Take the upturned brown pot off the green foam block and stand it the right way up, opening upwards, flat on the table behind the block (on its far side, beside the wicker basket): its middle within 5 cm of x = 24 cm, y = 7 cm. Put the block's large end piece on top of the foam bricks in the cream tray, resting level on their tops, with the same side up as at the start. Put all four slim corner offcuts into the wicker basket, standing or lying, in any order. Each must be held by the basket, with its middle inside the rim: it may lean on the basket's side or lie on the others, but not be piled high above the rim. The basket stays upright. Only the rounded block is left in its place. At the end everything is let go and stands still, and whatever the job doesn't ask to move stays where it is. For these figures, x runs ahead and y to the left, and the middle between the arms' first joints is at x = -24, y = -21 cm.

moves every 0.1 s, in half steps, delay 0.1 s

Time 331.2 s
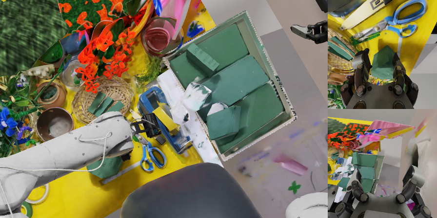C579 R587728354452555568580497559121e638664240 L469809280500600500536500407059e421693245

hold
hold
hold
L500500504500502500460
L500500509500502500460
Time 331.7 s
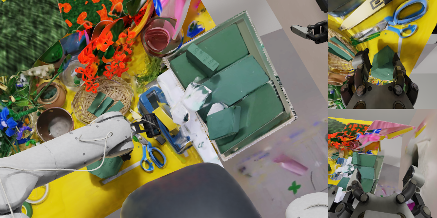C579 R587728354452555568580497559121e638664240 L469810280500600500536500407053e421694245

L501500507500500500460
L502500501500500500472
L500500500500500500480
L500500500500500500480
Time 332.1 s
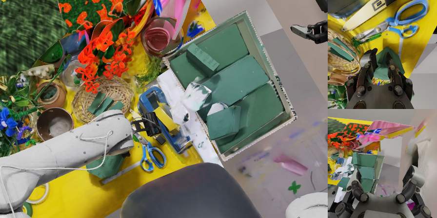C579 R587728354452555568580497559121e638664240 L469809281500600500535500406021e421694245

L504494502500500500480
L506486501
L508456502500500500481
L511430505500500500482
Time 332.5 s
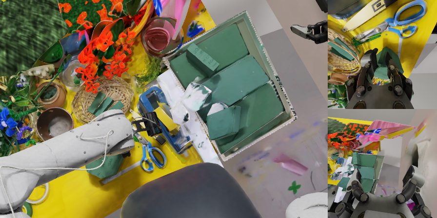C579 R587728354452555568580497559121e638664240 L470807280500600499535499406019e421692245

L507410508502500501482
L504404506
L500422504e474472480
L500442504e478488482
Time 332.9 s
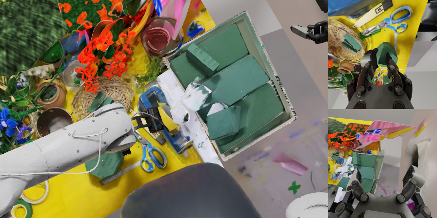C579 R587728354452555568580497559121e638664240 L470789281499600500535500406018e418683243

L503472499
L502490501
hold
hold
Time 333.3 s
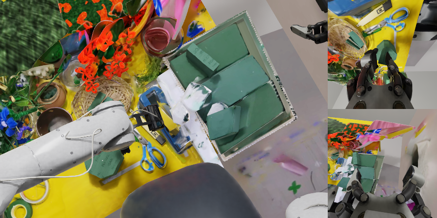C579 R587728354452555568580497559121e638664240 L471786281500600500535500406018e415682240

L491498509505494491490
L479498519509490482490
L456500534518478464490
L443500547527468451490
L429508552531464448490
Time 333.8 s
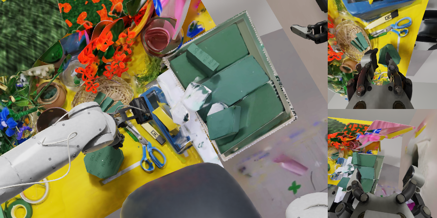C579 R587728354452555568580497559121e638664240 L466785288519597512545502411018e407685232

L433514549531466448490
L430528545534464450490e455570408
L432536546538464452490e472580423
L446554540531468460490
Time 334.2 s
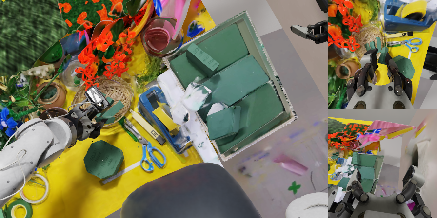C579 R587728354452555568580497559121e638664240 L453787300547577544566502425018e395695214

L461562541527474469490
L492564534513486484490
L512562529503494495490
L526544529
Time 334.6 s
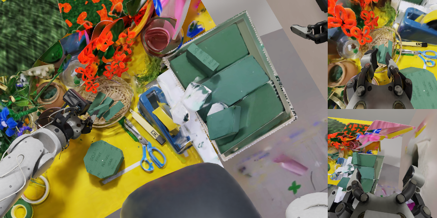C579 R587728354452555568580497559121e638664240 L448800309552559562577500436018e397709213

L522540522
L514526516
L508518511
L500514500
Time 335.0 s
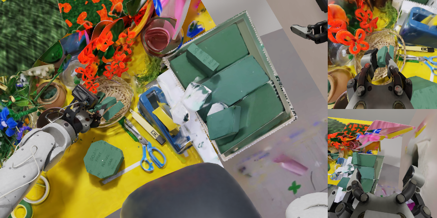C579 R587728354452555568580497559121e638664240 L452804313552558563577500436018e401714218

L497510496e501510494
L497506496
L496506496
L496506496
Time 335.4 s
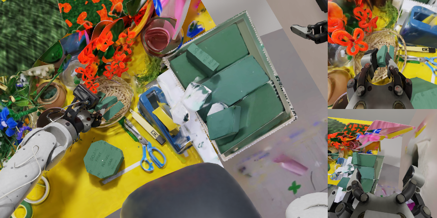C579 R587728354452555568580497559121e638664240 L452805313552558563577500436018e402715218

L496506496
L496506496
L496506496
L497504496
L496504498
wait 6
L497500496500500500514
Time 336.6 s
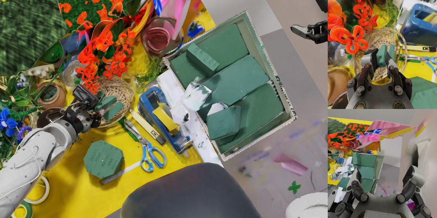C579 R587728354452555568580497559121e638664240 L452806313552558563577500437017e401715217

L495500493500500500514
L492488489500500500512
L493472487
L481450479
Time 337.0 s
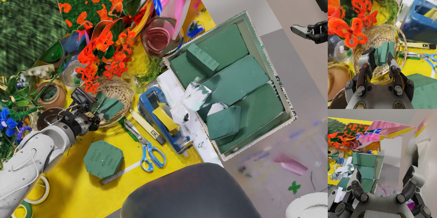C579 R587728354452555568580497559121e638664240 L450806310551560562577500437030e400714215

L472436470
L458428459
L450424448
L435426438
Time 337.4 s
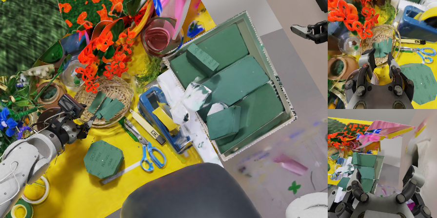C579 R587728354452555568580497559121e638664240 L443795302551560562577500436030e394706204

L429428433e476462396
L422430432e484466394
L422430432
L425432435
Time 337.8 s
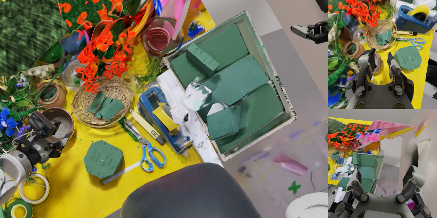C579 R587728354452555568580497559121e638664240 L427783287552560561577499436030e389698185

L429432442
L450448461
L469462478
L490476493
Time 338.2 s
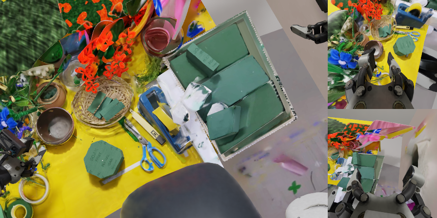C579 R587728354452555568580497559121e638664240 L415773275551560562577499437030e390692170

L498486504
L505490507
L504490506
L504490506
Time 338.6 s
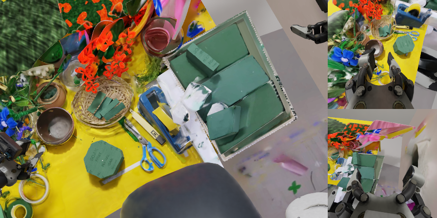C579 R587728354452555568580497559121e638664240 L413772274551560562578499437030e390691169

L504490506
L504490506
L504490506
L504494504
L504496502
L504498502
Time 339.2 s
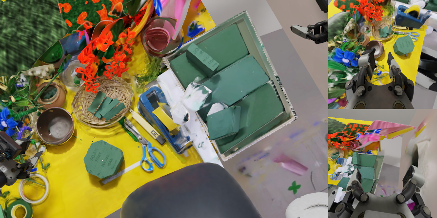C579 R587728354452555568580497559121e638664240 L414771274551559562577500437030e390691169

hold
hold
hold
hold
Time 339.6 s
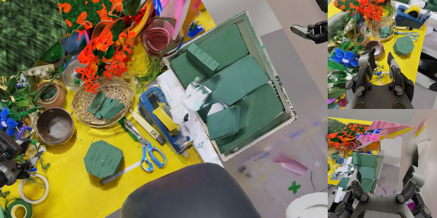C579 R587728354452555568580497559121e638664240 L414771274551559562577500437030e390691169

hold
hold
hold
hold
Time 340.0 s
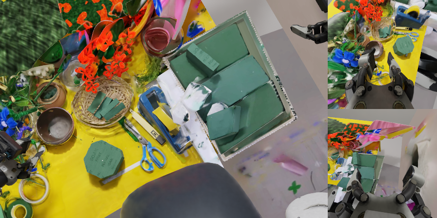C579 R587728354452555568580497559121e638664240 L414771274551559562577500436030e390691169

hold
hold
hold
hold
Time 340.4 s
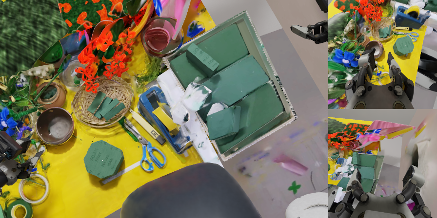C579 R587728354452555568580497559121e638664240 L414771274551559562577500436030e390691169

done
